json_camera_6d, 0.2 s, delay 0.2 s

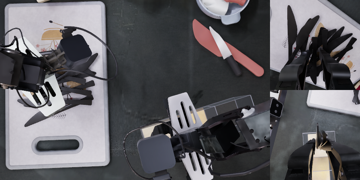R 41 100 597, -54 23 81, -29 -95 7, 14. L -193 -11 669, -2 7 100, -54 -84 5, 19. Camera 709, 2 -7 -100
{"right": {"position": [0.041, 0.100, 0.597], "rotation": [-0.791, 0.195, -0.581, -0.289, -0.954, 0.074], "gripper": 0.014}, "left": {"position": [-0.193, -0.011, 0.669], "rotation": [-0.844, 0.534, -0.050, -0.536, -0.843, 0.049], "gripper": 0.019}}

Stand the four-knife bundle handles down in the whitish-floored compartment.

{"right": {"position": [0.044, 0.099, 0.602], "rotation": [-0.794, 0.201, -0.574, -0.293, -0.954, 0.071], "gripper": 0.000}, "left": {"position": [-0.193, -0.011, 0.669], "rotation": [-0.845, 0.532, -0.050, -0.534, -0.844, 0.049], "gripper": 0.019}}
